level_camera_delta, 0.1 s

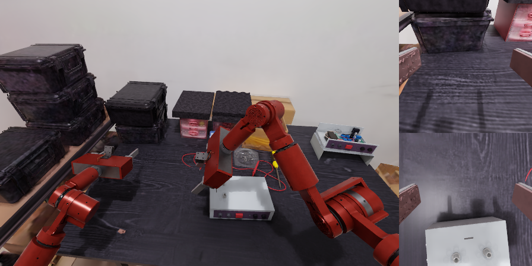R -5 482 420, -45 88 17, 12 -13 98, 94. L -296 493 561, 13 34 93, 99 0 -13, 94. Base. Head 0 35. Camera 623, 0 59 81, 100 0 0

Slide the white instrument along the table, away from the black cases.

R500500500 L500500500 B510501502 E500500
